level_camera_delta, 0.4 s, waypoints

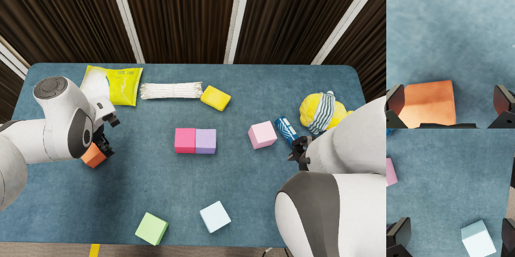R 223 548 111, 0 100 2, 2 2 -100, 85. L -302 758 274, 0 100 -2, 59 -1 -81, 85. Camera 858, -1 92 39, 100 1 0

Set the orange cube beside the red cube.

L435506487501486500501
